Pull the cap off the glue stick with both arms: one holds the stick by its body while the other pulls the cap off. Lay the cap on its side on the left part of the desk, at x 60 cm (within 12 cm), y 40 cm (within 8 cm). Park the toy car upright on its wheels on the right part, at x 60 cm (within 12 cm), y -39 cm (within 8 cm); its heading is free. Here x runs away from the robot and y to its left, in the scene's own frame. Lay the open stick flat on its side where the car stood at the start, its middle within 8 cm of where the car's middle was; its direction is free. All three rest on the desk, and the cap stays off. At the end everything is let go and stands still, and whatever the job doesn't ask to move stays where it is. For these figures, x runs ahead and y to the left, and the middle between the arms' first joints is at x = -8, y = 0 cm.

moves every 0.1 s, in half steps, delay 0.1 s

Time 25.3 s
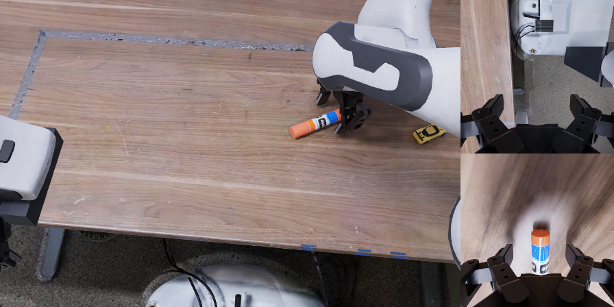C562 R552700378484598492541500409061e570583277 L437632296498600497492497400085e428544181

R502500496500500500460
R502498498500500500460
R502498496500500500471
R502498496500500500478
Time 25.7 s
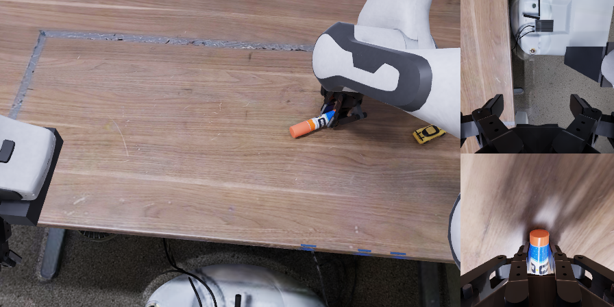C562 R552700378484598493541500409023e570583277 L437632296498600497492497400085e428544181

R502498496500500500478
R502498496500500500478
hold
hold
R502498496
R502498496
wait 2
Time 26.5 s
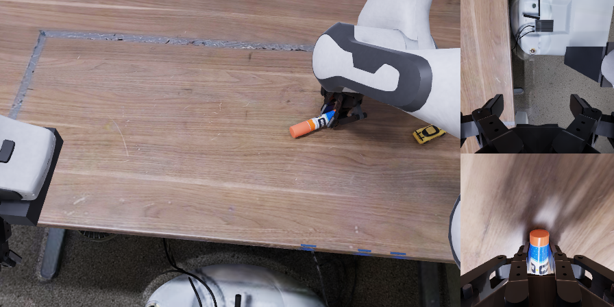C562 R552700378484598493541500409023e570583277 L437632296498600497492497400085e428544181

hold
hold
hold
hold
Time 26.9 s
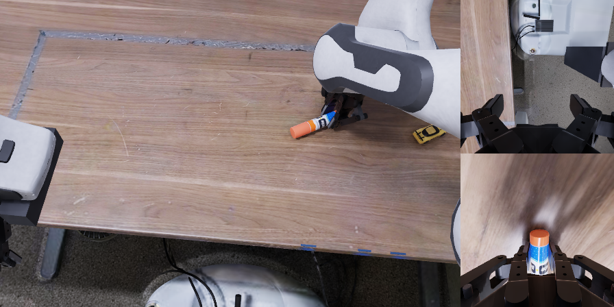C562 R552700378484598493541500409023e571582277 L437632296498600497492497400085e428544181

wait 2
R498486502 L509506511
R498472502 L518512524500500496500
R496448498 L536522545499498492500
R493428495500502500490 L554532565499498488500
R472416478498512498490 L574544590498496482500
R451412464496520500490 L590552608496496480500
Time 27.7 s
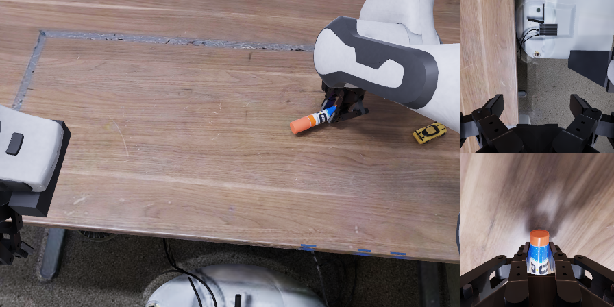C562 R551695379484599494540501408023e570579275 L441634300502600500492500400085e428542185

R414426441496532500490 L602562625494494474500
R389442428496538502490 L609568639493494472500
R376464421498542502490 L614572646493494468500
R372480419498544502490 L612574651495496468500
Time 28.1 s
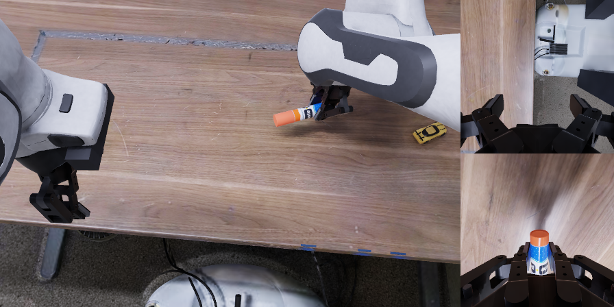C562 R540685372484599495526500404023e567570270 L455641316515599500495501400085e430537205

R385490426500540502490 L610574651495496468500
R400492435500536502490 L606572651497496468500
R421490449500528502490 L606576647497496470500
R436488462500522502490 L605580643499496472500
